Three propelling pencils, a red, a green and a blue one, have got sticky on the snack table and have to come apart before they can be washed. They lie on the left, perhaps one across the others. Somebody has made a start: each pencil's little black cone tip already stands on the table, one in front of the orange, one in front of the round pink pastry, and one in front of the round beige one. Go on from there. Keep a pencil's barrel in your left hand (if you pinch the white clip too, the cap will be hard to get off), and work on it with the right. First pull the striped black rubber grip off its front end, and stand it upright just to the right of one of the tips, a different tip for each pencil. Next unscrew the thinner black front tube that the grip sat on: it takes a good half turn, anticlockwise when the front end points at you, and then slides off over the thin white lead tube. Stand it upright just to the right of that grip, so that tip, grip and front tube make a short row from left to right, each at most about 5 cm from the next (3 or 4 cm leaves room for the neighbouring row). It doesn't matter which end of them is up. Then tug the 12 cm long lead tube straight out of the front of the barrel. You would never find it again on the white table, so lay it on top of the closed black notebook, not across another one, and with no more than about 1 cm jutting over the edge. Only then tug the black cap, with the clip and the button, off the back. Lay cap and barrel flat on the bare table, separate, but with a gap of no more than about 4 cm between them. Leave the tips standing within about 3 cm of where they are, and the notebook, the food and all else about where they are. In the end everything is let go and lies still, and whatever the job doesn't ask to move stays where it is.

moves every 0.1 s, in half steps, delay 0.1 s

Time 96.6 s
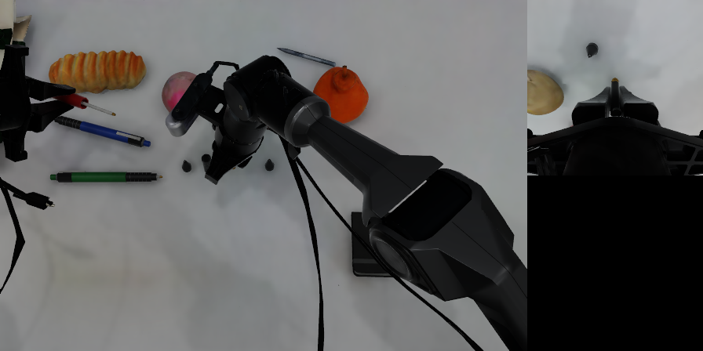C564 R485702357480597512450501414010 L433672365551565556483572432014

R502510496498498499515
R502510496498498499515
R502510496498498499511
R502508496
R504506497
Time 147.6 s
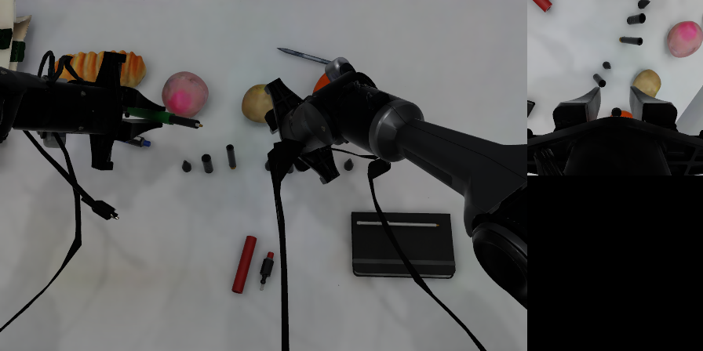C564 R506686355474590534450457575037 L463675359559572536484555418014

R479448461523520544500
R482444449525520545500
R488442443525520545500
R495440437525518545500 L528498489502508501490
R501436434525516545500 L553498481502514501490
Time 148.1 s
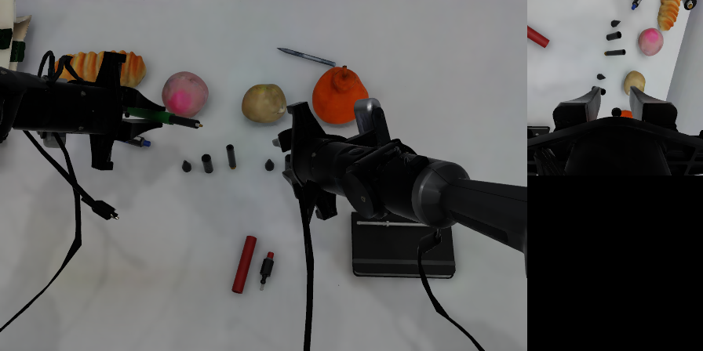C564 R506678345458574552476436573037 L463675359559572536483555418014

R499448453517510533500 L553498481502514501490
R502454459516506528500 L563498475500518500490
R508456460516506526500 L568498469500520500490
R513454451517508528500 L583498462500524500490
R509460462513506524500 L567498468502520501490
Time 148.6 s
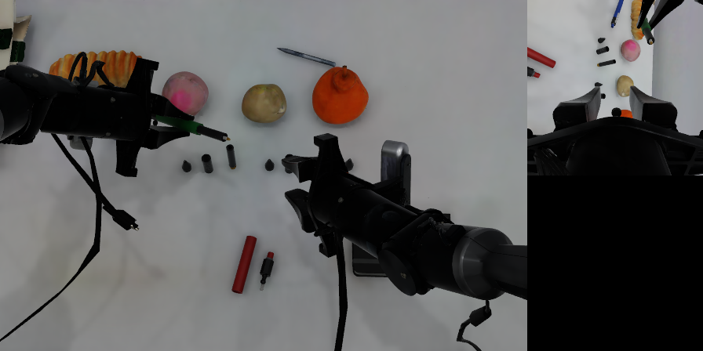C564 R508671334448558563495425566037 L474675355563572530475555420014

R511460463512506521500 L566498465502520501490
R515462465512504521500 L564498464502520501490
R515462465513504520500 L566498461500520500490
R513466469511504519500 L559498464500518500490
R508470479508502515500 L542500474500514500490
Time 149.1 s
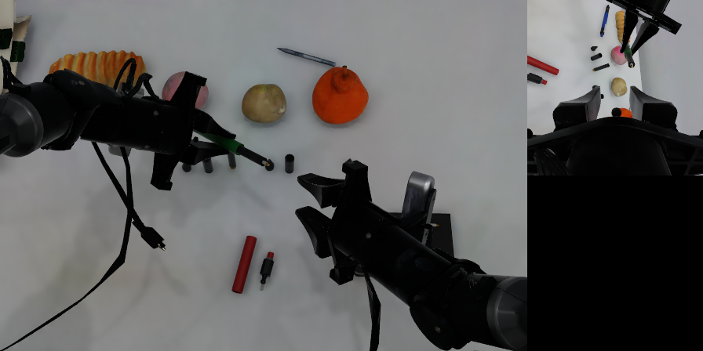C564 R511666326443547568507420560037 L487674348566572522465555424014

R504478491506502510500 L534500476500512500490
R499484497504502506500 L530500479500510500490
R496488498 L529500481500510500490
R498488499 L527500482500510500490
R498488499 L521500484500508500490
